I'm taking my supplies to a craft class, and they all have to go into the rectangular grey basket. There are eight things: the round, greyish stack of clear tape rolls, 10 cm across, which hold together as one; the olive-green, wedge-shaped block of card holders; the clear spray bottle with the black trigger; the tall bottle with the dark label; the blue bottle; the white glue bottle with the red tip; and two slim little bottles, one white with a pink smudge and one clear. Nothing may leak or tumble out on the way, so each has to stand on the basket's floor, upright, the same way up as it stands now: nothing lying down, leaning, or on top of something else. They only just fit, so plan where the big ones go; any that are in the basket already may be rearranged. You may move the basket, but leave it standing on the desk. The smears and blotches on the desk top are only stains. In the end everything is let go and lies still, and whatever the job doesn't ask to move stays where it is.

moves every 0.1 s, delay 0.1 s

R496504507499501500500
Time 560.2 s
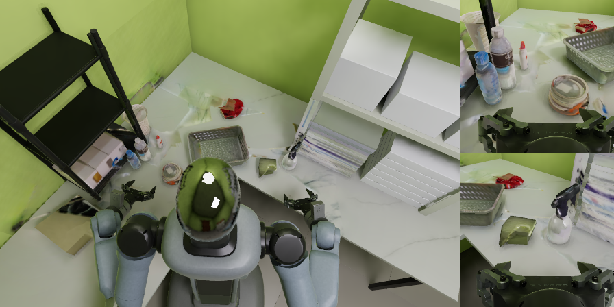C560 R583789371486559579598497520103e573745224 L415791379523560577596500471104e426757234

R493507514498503500500
R484510524496505500500
R479512531495506500500e536518531
R474508535495505500500e578492544
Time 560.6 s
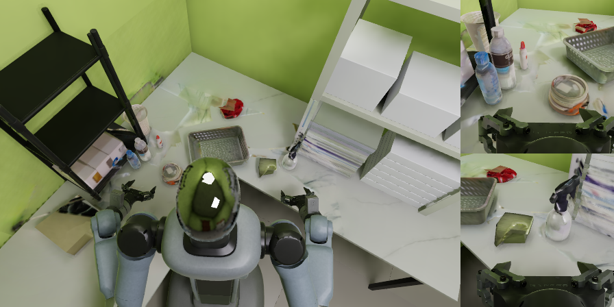C560 R580794379493564577599498511103e582748233 L415791379523560577596500471104e426757234

R474511531493505499500
R473512529492505499500
R473511529491505499500e563496587
R475507529491506498500e542505590
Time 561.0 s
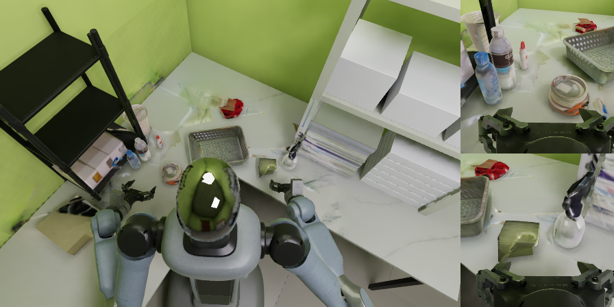C560 R570799391499572569600500502103e609748257 L415791379523560577596500471104e426757234

R476503530492506498500
R475499528493505500500
R477498526493506501500e495518569
R483497521495505500500e494512554
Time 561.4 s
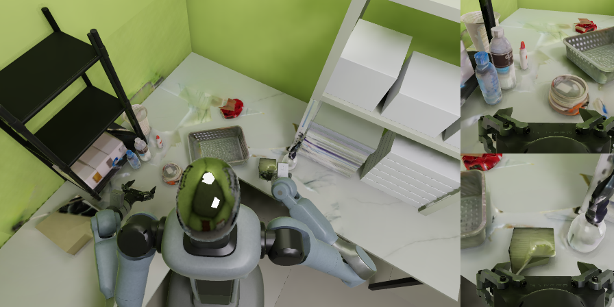C560 R561800401505580559600500492103e616753286 L415791379523560577596500471104e426757234

R487497516497503500500
R493499508
R497500503e500499508
Re503496504
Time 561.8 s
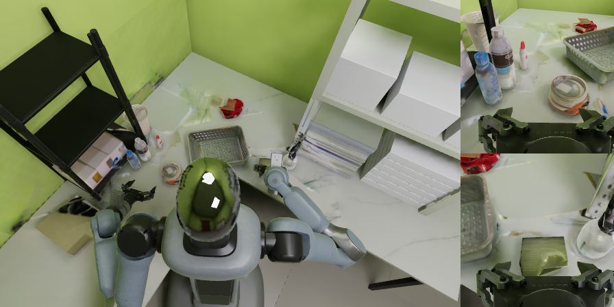C560 R557799405506582557599500490103e614757297 L415791379523560577596500471104e426757234

hold
hold
hold
R501506504
R502511508
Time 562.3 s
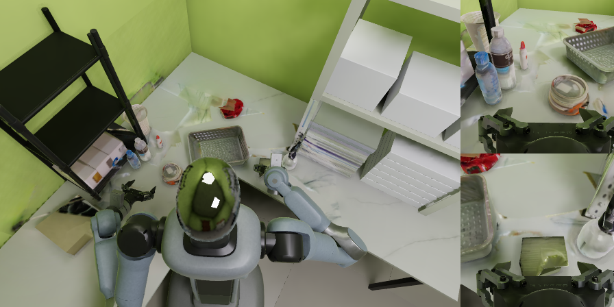C560 R557800406506582557599500490103e615755299 L415791379523560577596500471104e426757234

R502517512e506491512
R502519513e508487516
R506519514
R504519514
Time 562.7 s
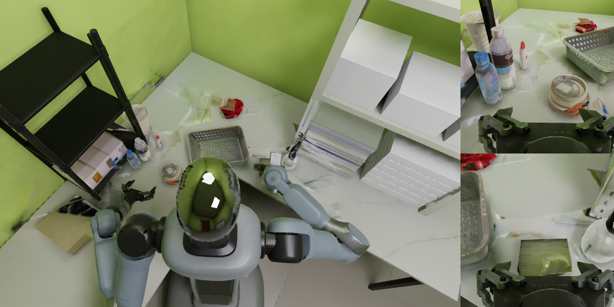C560 R558807411506582557599500490103e617753302 L415791379523560577596500471104e426757234

R502515511e503493513
R501512508e507487515
R503505505499500499460
R501502501499500499460
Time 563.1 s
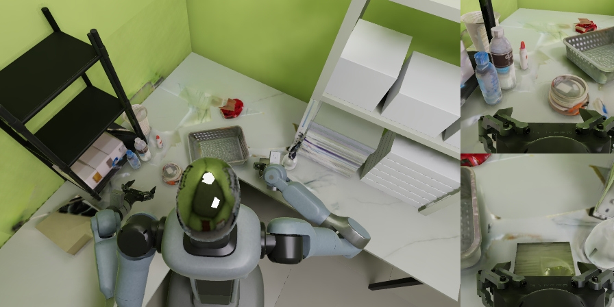C560 R559812414506582556599500490094e618751306 L415791379523560577596500471104e426757234

R501500501500500500460
R499501500500500500460
R500500500500500500460
R500500500500500500460
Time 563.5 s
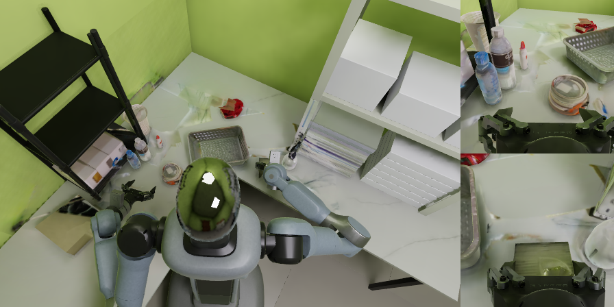C560 R559811414506582556599499490085e618750306 L415791379523560577596500471104e426757234

R500492500
R500483500
R496468503e507485514
R492459505e506483521
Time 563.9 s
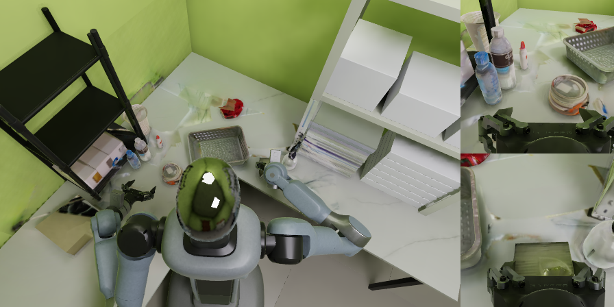C560 R559807413506583555599500489085e618749309 L415791379523560577596500471104e426757234

R483455510
R474457512
R460464516502500501490
R455470519e482483562
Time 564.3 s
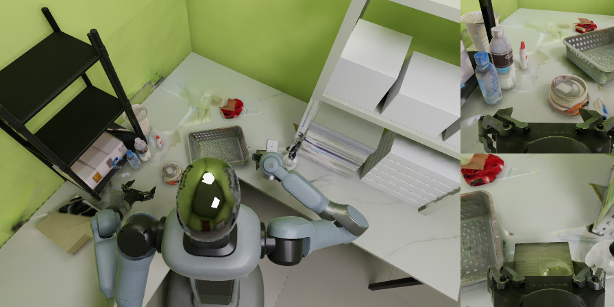C560 R550790418508582556599499488085e616745324 L415791379523560577596500471104e426757234

R448480519500501501490e489450576
R456480524501502498490
R455488524
R456495522e467466552
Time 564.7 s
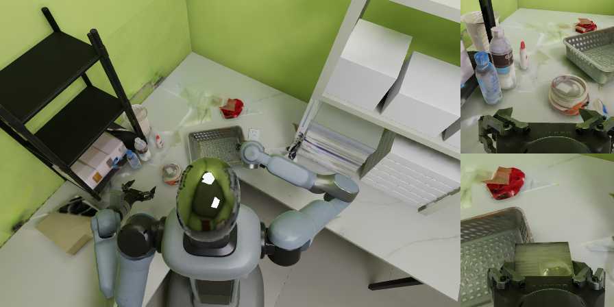C560 R529784426507583556599500487085e608733348 L415791379523560577596500471104e426757234

R465505516501501499490e470478537
R472508514
R481511508
R487509506
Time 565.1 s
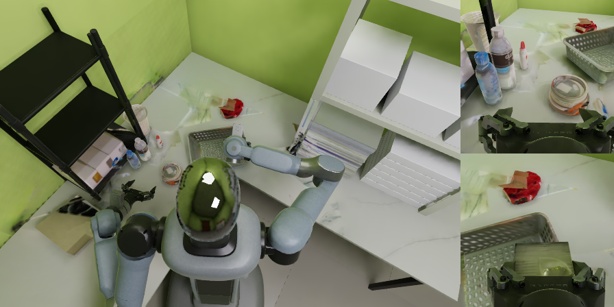C560 R517787431508582556599500486085e599727360 L415791379523560577596500471104e426757234

R495506503e494488509
R497502501e497486507
R501497502
hold
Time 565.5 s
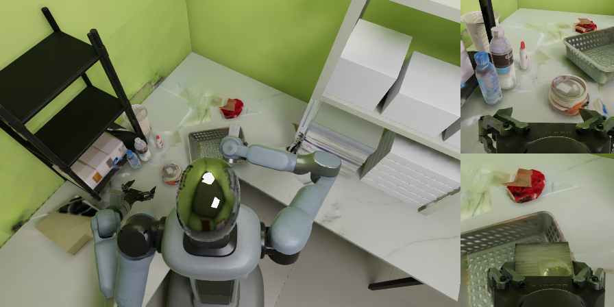C560 R516789432508582556599500486085e597725363 L415791379523560577596500471104e426757234

hold
hold
hold
R499507500500501500490
R499515500
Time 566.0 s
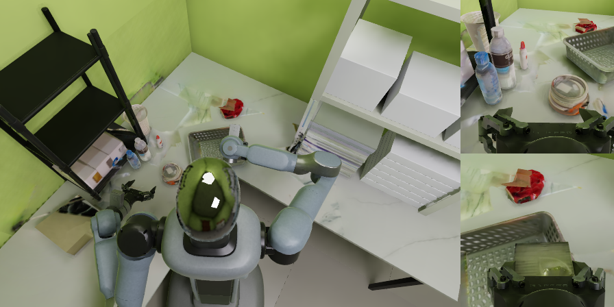C560 R516789432509582557599500485085e597725363 L415791379523560577596500471104e426757234

R499526499e496499503
R501531499e496498503
R502531500500501499490
R501531500
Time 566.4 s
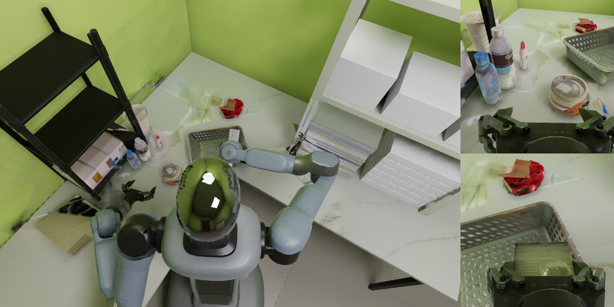C560 R516800432509582556599500484085e596726363 L415791379523560577596500471104e426757234

R499527499
R501521500
R500514501e495496505
R500512500e495493506
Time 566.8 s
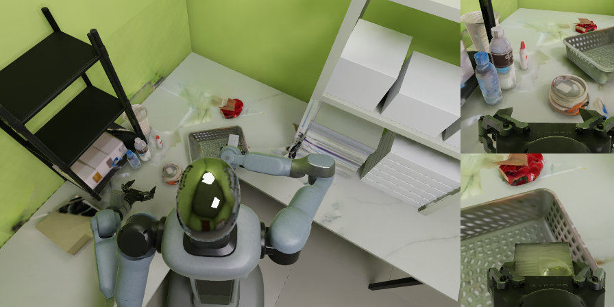C560 R516810431509582556599500484085e594729363 L415791379523560577596500471104e426757234

R500504501
hold
hold
hold
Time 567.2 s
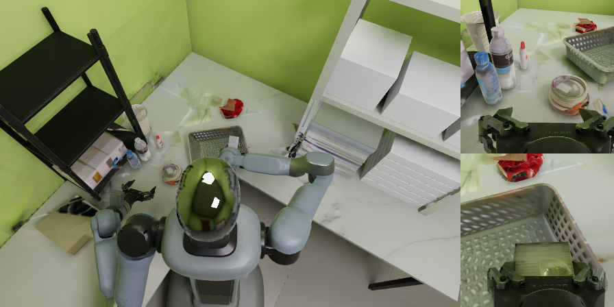C560 R517811432510582556599499484085e594727364 L415791379523560577596500471104e426757234

R499500500500501500514
R499500500500501500513
R499491497500500500511 L503500503499503500500e474488497
R499482495e501484505 L505499505499506500500e460485500
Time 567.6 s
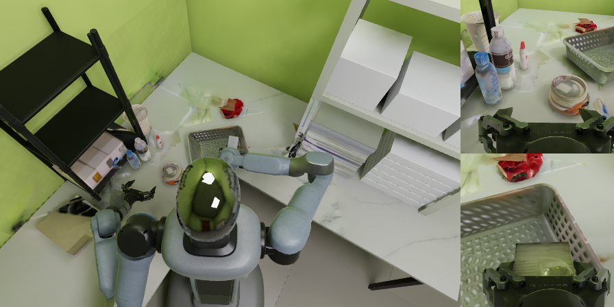C560 R517810431510582556599499483096e594726364 L416791380524559577595500470104e421756236

R497471492e502478506 L509502508497512501500
R498465491 L511503513496516502500
R500469490 L513503517496518502500
R502474492501498500500 L515505518496519502500
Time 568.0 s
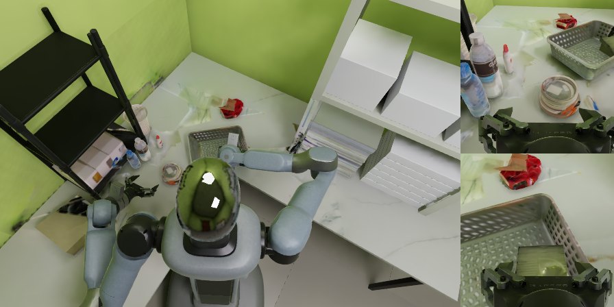C560 R516798428510582556599499483096e597719364 L421791384538563567587500450104e401752244

R513485485502494500495e522478490 L515508519496520502500e436482541
R522492477503490500495e535477479 L515510519497520502500e438477546
R534502469503487499490 L513514517497519503500
R536507463504484500493 L514515516496518503500
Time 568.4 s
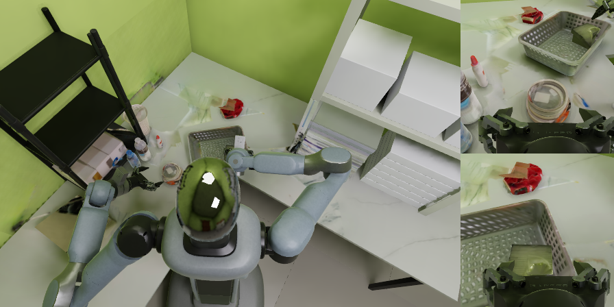C560 R524793421503579561600500496091e608712355 L428794391553568551569500428104e380746261

R539509463504485500490 L511513515497514503500
R537510464503486500493 L509512513498512502500
R536508471504486501490 L507510508498509501500e480482528
R537507474504487501493e536492423 L504507507499506501500e483482522
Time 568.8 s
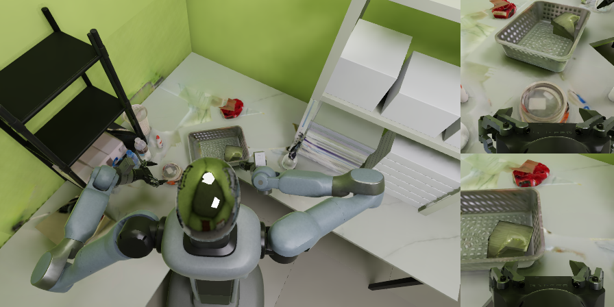C560 R538796409488574566598500518079e626707330 L433799396559571538555500416104e370742276

R539506477504489501491e528491422 L501504503
R539504481505489502494 L500502501
R542503485506489502491
R545503489506490502493
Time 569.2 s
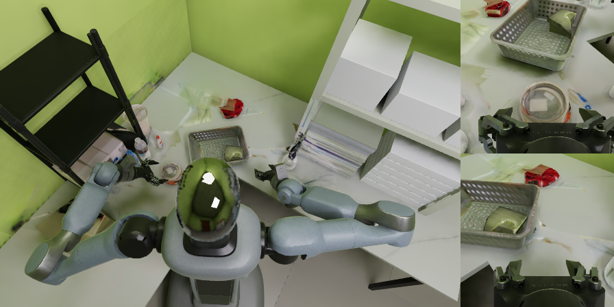C560 R552796401473567569593500536069e634702301 L433800396560571537553500415104e366738281

R549501494507490503491 Le495490502
R551499498508490503494 Le494488502
R557497503509490504491 L499502499
R558495507509490505493 L500502498
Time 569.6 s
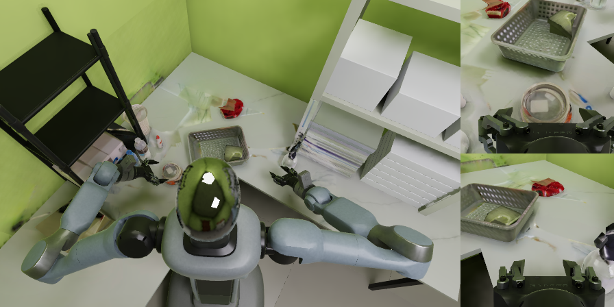C560 R568793399456555571585501553059e634697284 L434800397560571537553500415104e365736281

R562494514509492505492
R559492518510492506495
R550493520509493506494 Le495490502
R542497518507495504500 Le494488503
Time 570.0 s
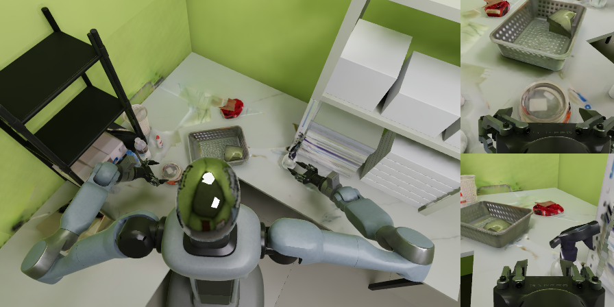C560 R588788404441539571577501564051e634698285 L434800397560571537553500415104e365735281

R526500516504497502500
R515503513502498501500
R505503507
R504503502
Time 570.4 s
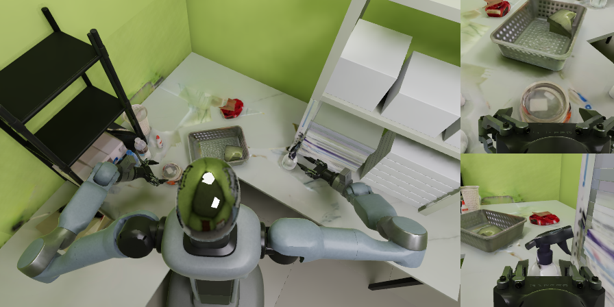C560 R595788409437534570574499567049e635700292 L433800396560571537553500415104e364733282

R502502499
hold
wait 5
L504504503
L508509506
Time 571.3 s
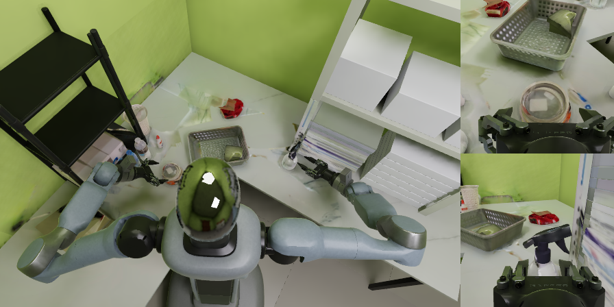C560 R595788409438535570575500567049e635700292 L434801397560571537553500415104e364733283

L511514508
L512516509
L512516509e500505514
L512516509e501507514
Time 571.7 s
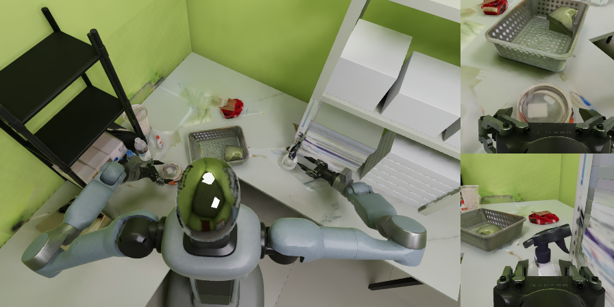C560 R595788409438535570575500567049e635700292 L439806400560571537553500415104e364736287

L509513507
L506510506
L502506504500499500460
L500503502500499500460
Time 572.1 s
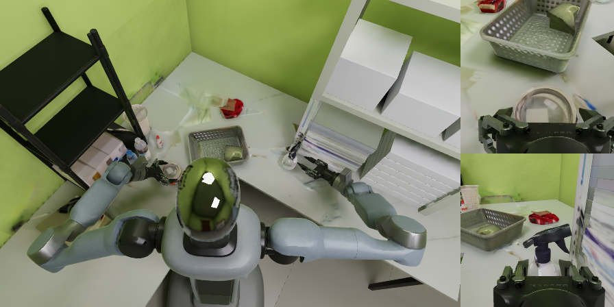C560 R595788409438535570575500567049e635700292 L443810402560571537553500415095e364738290

L499501501500500501460
L499501500500500501460
L499501500500500500460
L499501500499500500460
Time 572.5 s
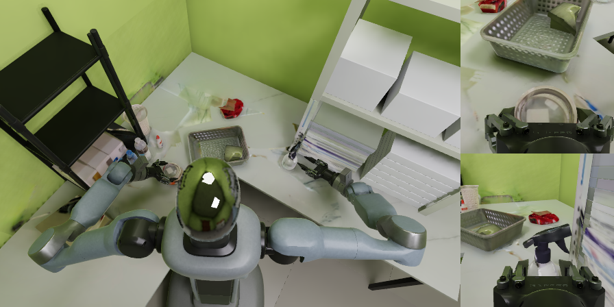C560 R595788409438535570575500567049e635700292 L443810402560571537553500415093e364738291

L499492500
L499482500
L504466504501501500490
L508458505501502500490e489477511
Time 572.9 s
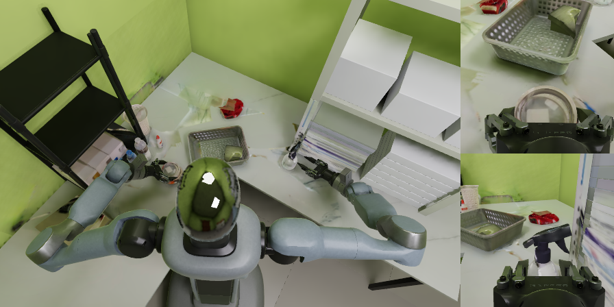C560 R595788409438535570575500567049e635700292 L443804402560572536553499415093e363735293

L516455511501506500490e489478524
L521457517501508501490
L532466524501510500490
L539473530501513500490
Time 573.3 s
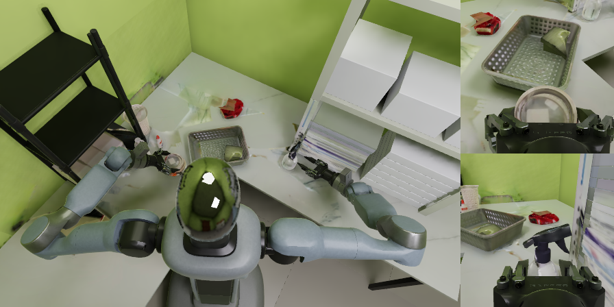C560 R595788409438535570575500567049e635700292 L452788407563572530543499410093e363733305

L544481536501513499490e520528564
L545485540502511500490e525522566
L546494539501509500490
L547497539500507499490
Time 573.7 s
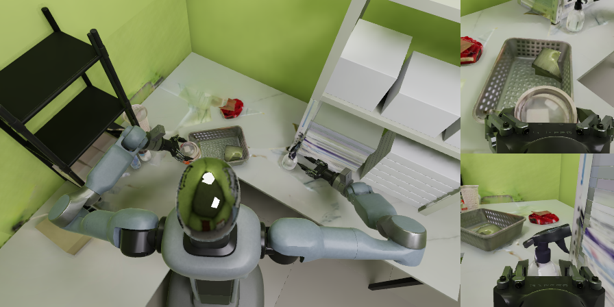C560 R595788409438535570575500567049e635700292 L471783420567571519527501404093e373743327

L543503537499505500490
L541506536500503500490
L534508530
L529508525500501500490e523500529
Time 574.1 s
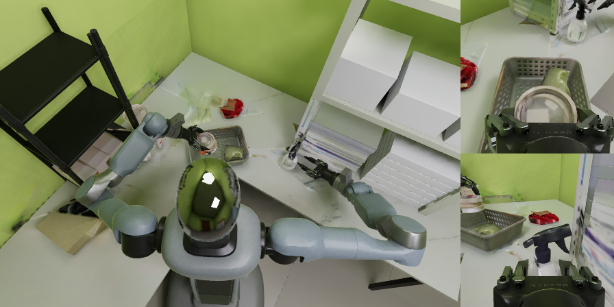C560 R595788409438535570575500567049e635700292 L489786432569571515521500402093e385748345

L519506518e515496521
L514504514
L506502507
L503500503
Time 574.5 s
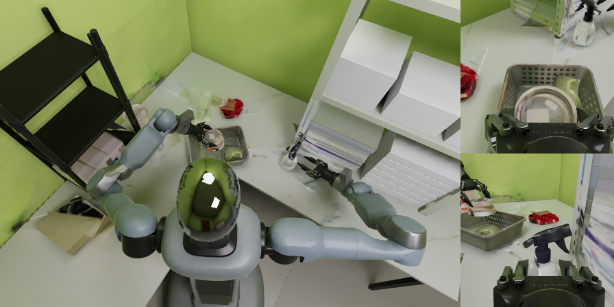C560 R595788409438535570575500567049e635700292 L495788437569571514521500402093e391748351

L500498502
L500498502
L500498502
hold
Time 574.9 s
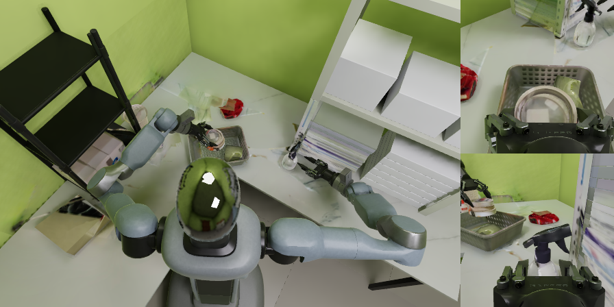C560 R595788409438535570575500567049e635700292 L495788437568571515521500402093e392748352

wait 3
L500508500
L500515500
L500526499
L500532499
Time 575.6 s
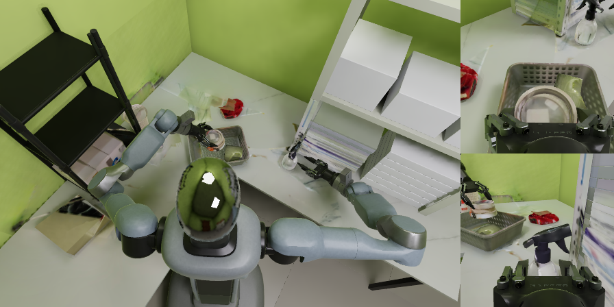C560 R595788409438535570575500567049e635700292 L495792438569571515521501402093e392750351

L500535499
L499534499
L499527499
L499522499
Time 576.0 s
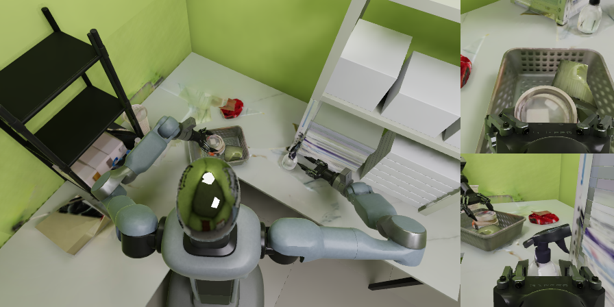C560 R595788409438535570575500567049e635700292 L495805438569571515521500402093e394753350

L500515500e500499501
L500513499e499498501
L498507499
L498502500
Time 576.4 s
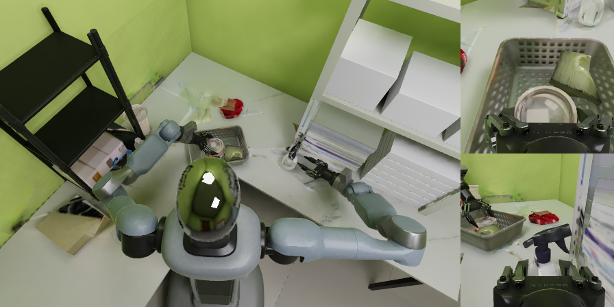C560 R595788409438535570575500567049e635700292 L495809438569571515520500402093e394753349

hold
hold
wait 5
L499501500499500500514
L499501500499500500510
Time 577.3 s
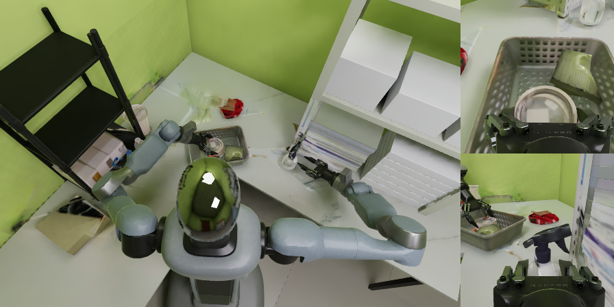C560 R595788409438535570575500567049e635700292 L495809438569571515521500402093e394753349

L497491500500500500509
L496482499
L493468499500499500500
L491460499500497500500
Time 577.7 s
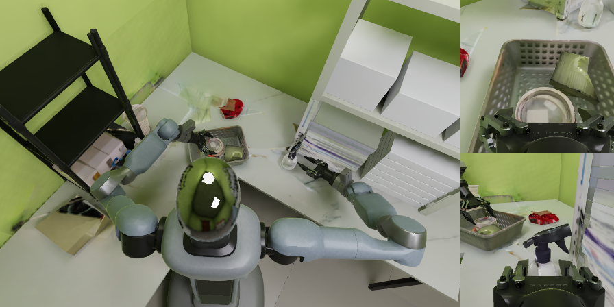C560 R595788409438535570575500567049e635700292 L493803437568572514522499402102e390750348

L481454497501490500495
L472453495501483499495
L468455491502480499490
L465458490502480502493
